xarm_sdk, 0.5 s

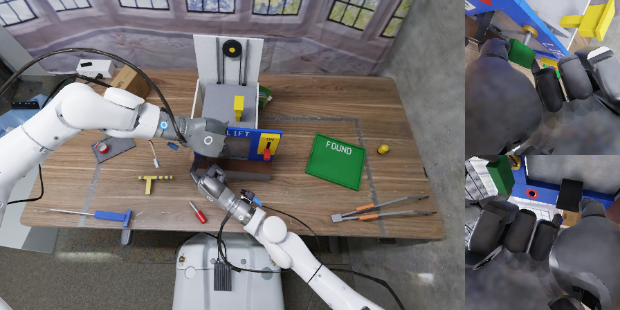R 483 85 155, 99 13 -11, 3 -79 -62, 34, tips -54 -138 239, -50 -180 238, -21 -141 139, -5 -146 136, 10 -156 126. L 496 59 257, 59 -9 -80, -9 -100 5, 37, tips -48 140 229, -49 189 228, -19 147 133, 2 149 132, 19 156 121. Camera 150 12 880, 44 -1 -90, 1 -100 2
right.set_servo_cartesian([483.2, 85.4, 155.0, -100.3, -51.3, -74.5])
right.set_gripper_position(304)
right.move_thumb(-53.7, -138.2, 239.0)
right.move_index(-50.3, -180.4, 238.0)
right.move_middle(-21.2, -141.3, 138.7)
right.move_ring(-5.4, -146.1, 136.0)
right.move_little(9.6, -155.5, 126.1)
left.set_servo_cartesian([496.0, 58.9, 256.5, 176.3, -36.5, -2.7])
left.set_gripper_position(322)
left.move_thumb(-47.6, 139.9, 228.6)
left.move_index(-48.7, 188.8, 228.5)
left.move_middle(-18.8, 147.2, 132.8)
left.move_ring(2.5, 148.6, 132.3)
left.move_little(18.6, 156.4, 121.3)

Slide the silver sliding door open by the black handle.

right.set_servo_cartesian([501.5, 87.1, 156.4, -100.2, -51.4, -74.6])
right.set_gripper_position(326)
right.move_thumb(-53.6, -138.3, 239.0)
right.move_index(-50.3, -180.3, 238.0)
left.set_servo_cartesian([493.6, 58.2, 255.3, 167.0, -35.8, 2.6])
left.set_gripper_position(0)
left.move_index(-48.6, 188.7, 228.5)
